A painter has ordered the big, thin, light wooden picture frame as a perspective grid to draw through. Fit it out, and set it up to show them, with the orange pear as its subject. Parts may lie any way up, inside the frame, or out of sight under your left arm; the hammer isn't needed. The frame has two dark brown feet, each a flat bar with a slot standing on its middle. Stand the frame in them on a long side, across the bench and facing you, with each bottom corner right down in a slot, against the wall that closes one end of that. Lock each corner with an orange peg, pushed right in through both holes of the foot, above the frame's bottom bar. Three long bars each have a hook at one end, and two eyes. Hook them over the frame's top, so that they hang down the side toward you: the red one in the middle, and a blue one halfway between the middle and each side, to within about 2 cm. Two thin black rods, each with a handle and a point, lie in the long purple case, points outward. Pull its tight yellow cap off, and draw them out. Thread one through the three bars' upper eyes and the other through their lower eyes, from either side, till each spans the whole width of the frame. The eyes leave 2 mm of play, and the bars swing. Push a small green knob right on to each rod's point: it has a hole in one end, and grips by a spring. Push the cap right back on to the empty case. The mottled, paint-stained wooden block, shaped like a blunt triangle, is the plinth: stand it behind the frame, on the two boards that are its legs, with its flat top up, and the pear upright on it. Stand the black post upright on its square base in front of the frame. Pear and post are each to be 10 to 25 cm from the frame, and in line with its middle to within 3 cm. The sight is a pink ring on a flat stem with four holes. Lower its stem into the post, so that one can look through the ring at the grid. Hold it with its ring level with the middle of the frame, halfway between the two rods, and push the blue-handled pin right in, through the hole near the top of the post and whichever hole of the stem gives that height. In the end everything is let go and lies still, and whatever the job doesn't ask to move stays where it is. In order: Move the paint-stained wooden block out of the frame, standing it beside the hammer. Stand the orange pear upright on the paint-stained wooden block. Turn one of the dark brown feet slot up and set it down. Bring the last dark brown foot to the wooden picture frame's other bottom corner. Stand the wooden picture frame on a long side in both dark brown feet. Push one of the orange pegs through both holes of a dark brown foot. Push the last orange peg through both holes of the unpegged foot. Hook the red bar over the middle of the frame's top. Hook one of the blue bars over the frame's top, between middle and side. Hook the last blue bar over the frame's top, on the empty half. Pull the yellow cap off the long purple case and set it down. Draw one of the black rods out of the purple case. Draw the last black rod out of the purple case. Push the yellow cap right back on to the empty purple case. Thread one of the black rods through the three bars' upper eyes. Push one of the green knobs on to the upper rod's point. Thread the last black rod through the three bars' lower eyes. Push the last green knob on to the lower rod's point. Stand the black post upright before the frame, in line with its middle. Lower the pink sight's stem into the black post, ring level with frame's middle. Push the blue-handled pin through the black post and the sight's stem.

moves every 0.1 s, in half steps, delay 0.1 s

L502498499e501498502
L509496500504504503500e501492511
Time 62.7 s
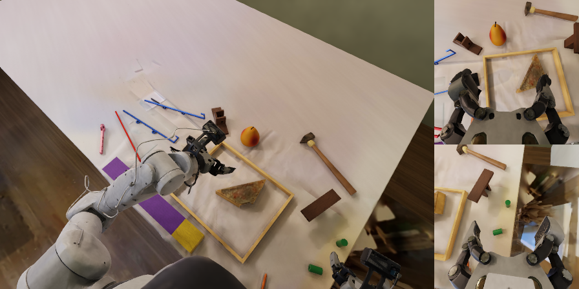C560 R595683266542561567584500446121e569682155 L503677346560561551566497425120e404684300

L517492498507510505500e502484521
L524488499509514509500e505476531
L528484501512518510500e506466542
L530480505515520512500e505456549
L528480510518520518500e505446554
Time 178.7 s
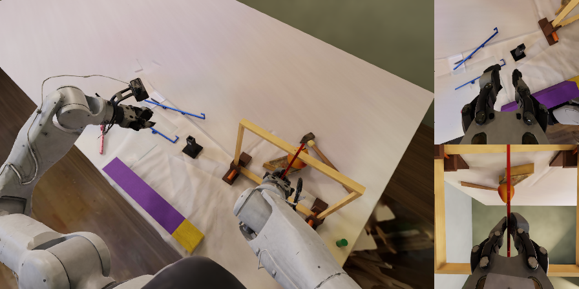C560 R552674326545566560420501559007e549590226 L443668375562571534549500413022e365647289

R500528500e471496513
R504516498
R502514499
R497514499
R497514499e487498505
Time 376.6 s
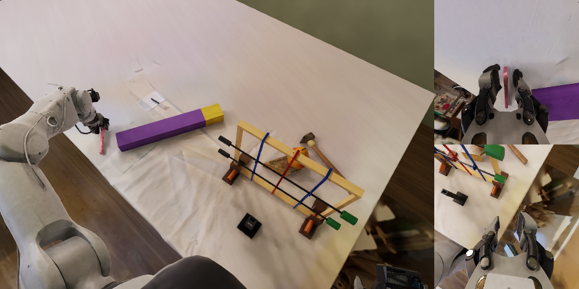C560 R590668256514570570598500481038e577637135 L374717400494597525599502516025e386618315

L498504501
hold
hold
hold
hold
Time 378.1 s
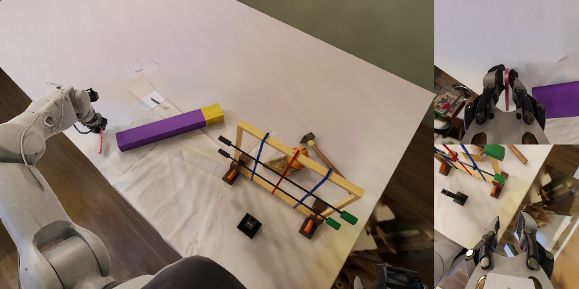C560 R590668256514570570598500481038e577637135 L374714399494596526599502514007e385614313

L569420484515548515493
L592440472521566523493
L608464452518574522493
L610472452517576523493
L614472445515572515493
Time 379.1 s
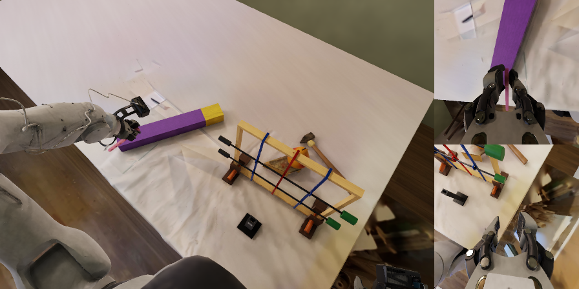C560 R590668256514570570598500481038e577637135 L427691376526586544555524420007e392581296

L613460432495550478493
L616460433493548474493
L614458434492546472493
L615458431489546470493
L614458429486546469493e466540518
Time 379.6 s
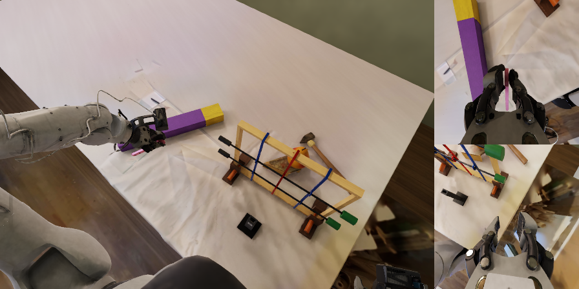C560 R590668256514570570598500481038e577637135 L456682357559579518518508402007e389582294

L613458432486544469493e468552530
L613456432487542466493
L612456430486542464493
L612460426484542465493
L612458426484540465493
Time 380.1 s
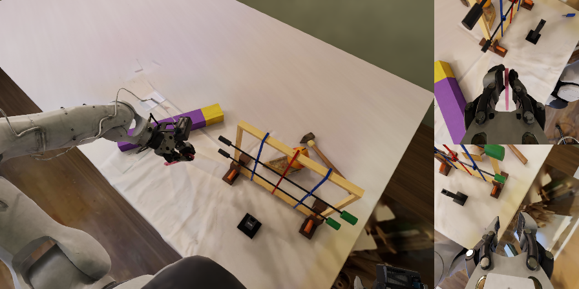C560 R590668256514570570598500481038e577637135 L481673340578561484483495402007e384595302

L609460423485538463493
L606462422485536463493
L603464417481532463493
L600470411481530463493
L592478409480522461493
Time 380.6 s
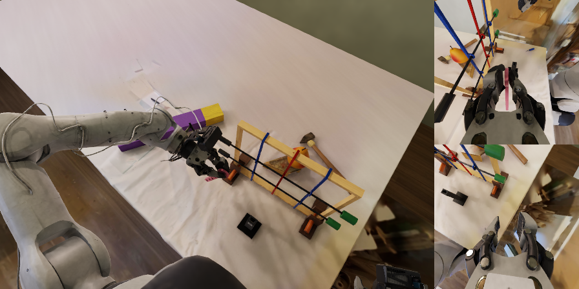C560 R590668256514570570598500481038e577637135 L509662320583528451451494413007e394609317

L584480406478516457493
L569488412477514460493
L558494418479512464493
L545512443484506474493e564550523
L531528459489504483493e550550517
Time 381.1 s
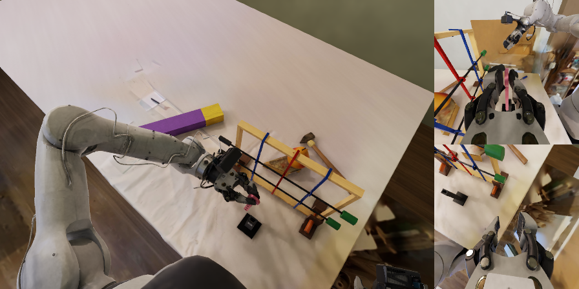C560 R590668256514570570598500481038e577637135 L527657299579489440440500420007e415615327

L516528483495502491493
L505528493
L501512502
hold
hold
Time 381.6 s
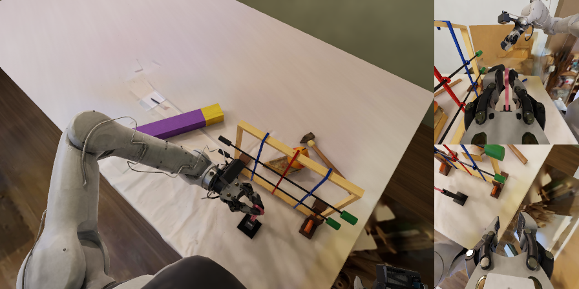C560 R590668256514570570598500481038e577637135 L530663296578483439438500421007e421622329

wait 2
L502508499
L503520501499498498493
L502530499
L500534500
L500532500
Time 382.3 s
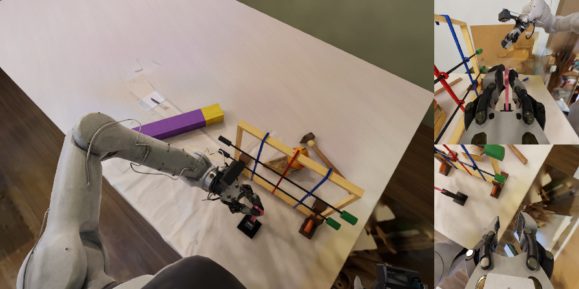C560 R590668256514570570598500481038e577637135 L530667296578482440439500421007e423624330

L500530500
L502528499
L502526499
L500522500
L499518498
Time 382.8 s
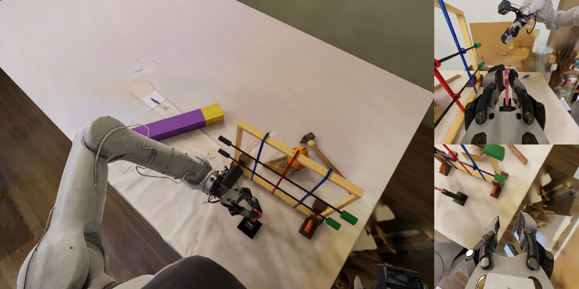C560 R590668256514570570598500481038e577637135 L530674296578482440439500421007e426628330

L499516498
L500514500
L500510500
L500508500
L499504498
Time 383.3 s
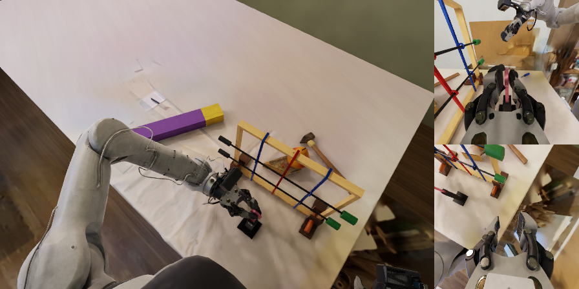C560 R590668256514570570598500481038e577637135 L530677296578482440439500421007e428630330

hold
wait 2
R487510493489498501492
R477518487481498503492
R458528479470496502495
R447536471462494504500
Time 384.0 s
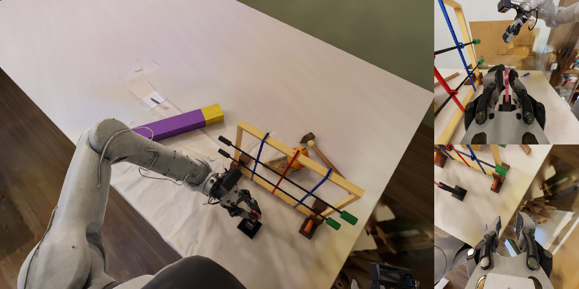C560 R587672253512578562598500481031e579635138 L530677296578482440439500421007e428630330

R431544466451492505500
R426552462445492506500
R422556459440490506500
R423560457440492506500
R427564459445492506500
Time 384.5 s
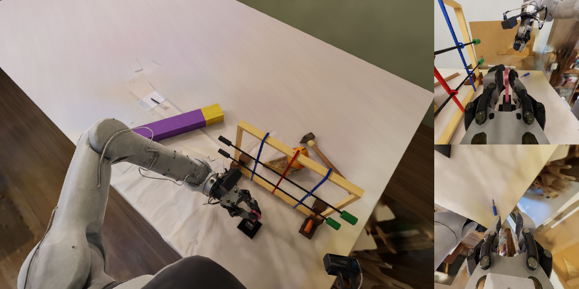C560 R569684243504598520599498487031e586625155 L530677296578482440439500421007e428630330

R431566459447492507500
R447566464458494506500e505470592
R457566470466494504500e500474577
R483556480482498500500
R494552489494500501500
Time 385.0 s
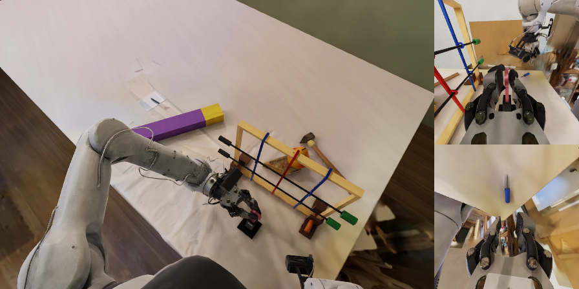C560 R555701235500599483600499492031e589618177 L530677296578482440439500421007e428630330

R498540492
R498530492e496482513
R500516496e493476513
R505502497
hold
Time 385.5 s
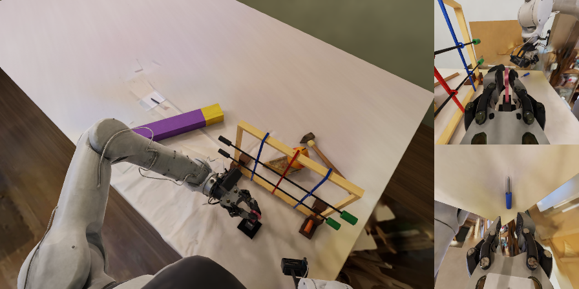C560 R555707233499598483600500492031e589617180 L530677296578482440439500421007e428630330

hold
hold
R502514499
R501528497
R499538494
R498540492e499500519
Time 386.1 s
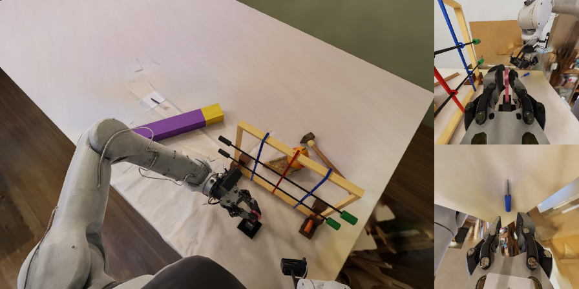C560 R555710233499599483600500492031e589618180 L530677296578482440439500421007e428630330

R500536491e498496517
R503528492
R503520496499498498500
R500516496
R499510498
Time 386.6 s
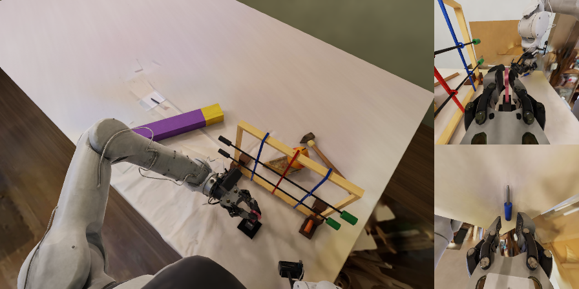C560 R555717232500599483600499493031e589618183 L530677296578482440439500421007e428630330

R499506498
hold
hold
hold
R500502500500502500469
R500500500500502500469
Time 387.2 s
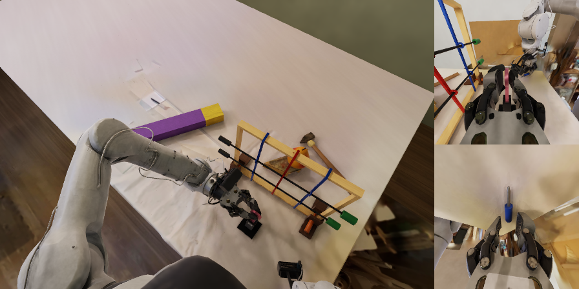C560 R555718232500598483600499493025e589619184 L530677296578482440439500421007e428630330

R500500500500500500481
R500500500500500500488
R500500500500500500488
R500500500500500500488
R500482500
R500462500
R486436521505506509490
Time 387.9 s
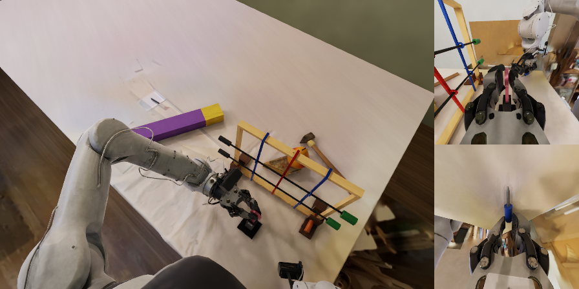C560 R555717231499598482600499492013e589618183 L530677296578482440439500421007e428630330

R471420535508512516490
R448434568517526532490
R424456592521536545490
R416478598522540551490
R412486595521540552490
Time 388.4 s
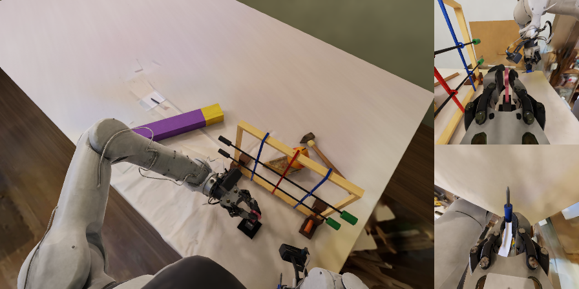C560 R541702246470595496592528474013e590620180 L530677296578482440439500421007e428630330

R415492592520540551490
R417494591519538549490
R427498581514528540490
R437502574510522531490
R454506563507512517490e494550541
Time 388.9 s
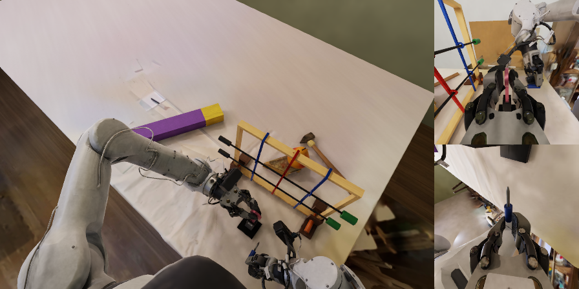C560 R519700271437572527559568456013e591636184 L530677296578482440439500421007e428630330

R467510553502504508490e493540547
R477508542
R486506530
R494502514
R497498506
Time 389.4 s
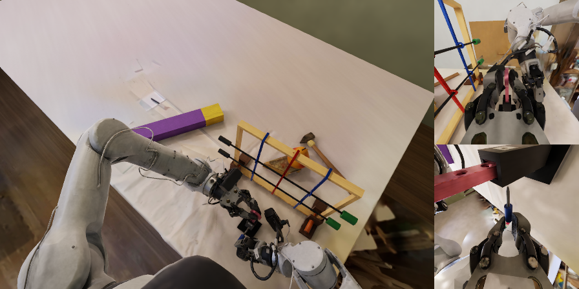C560 R515702280435570529556570455013e590642192 L530677296578482440439500421007e428630330

hold
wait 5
R505500506500502500490
R508502511
R512502514
R509500513
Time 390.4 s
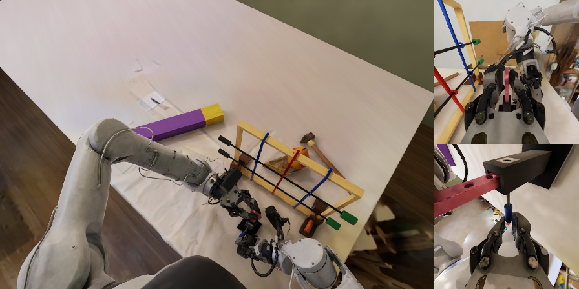C560 R516702282435570530555570455013e589642193 L530677296578482440439500421007e428630330

R511500512
R511498512
R512498514
R513498516
R513500516
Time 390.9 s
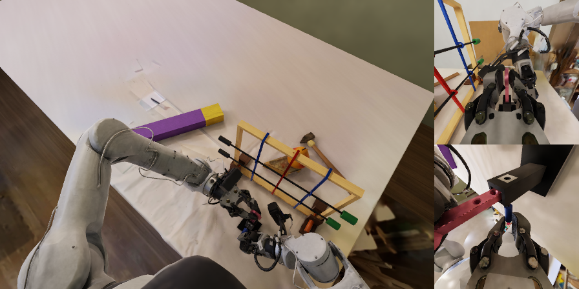C560 R518702285435570529555570455013e589642195 L530677296578482440439500421007e428630330

R512500514
R511500512
R510498511
R509498509
R506500508
